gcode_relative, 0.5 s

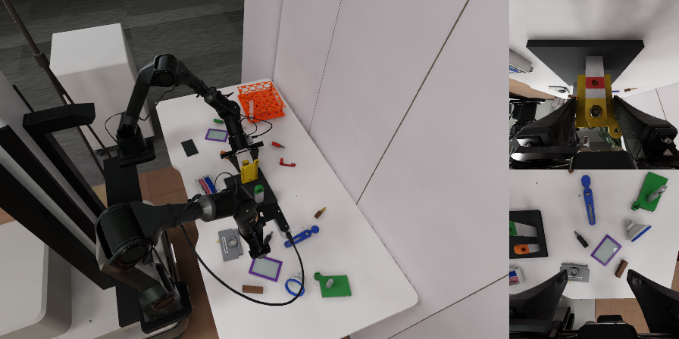R 278 -259 150, 17 0 -98, -1 -100 0, 99. L 363 42 81, 3 -76 -65, 100 4 0, 60. Camera 134 -627 959, 22 58 -78, 93 -36 0

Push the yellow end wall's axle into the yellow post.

T2 G91 G1 X0.5 Y3.4 Z-0.1 A0.0 B0.0 C0.0 S19.4
